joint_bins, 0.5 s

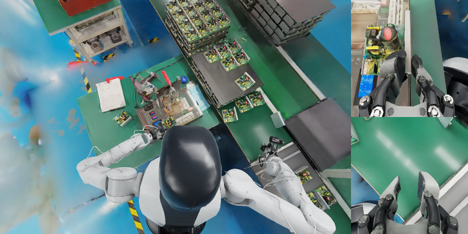R joints -22 31 -21 -109 1 2 -7, 242 -614 212, 70 -21 -68, -28 -96 1, 31. L joints 69 -35 -28 -104 55 -9 0, 333 88 144, 44 -77 -47, -86 -50 0, 8. Camera 77 23 1299, 31 0 -95, 3 -100 1

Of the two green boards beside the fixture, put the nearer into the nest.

127 126 131 127 125 126 130 69 118 90 125 153 136 122 113 0
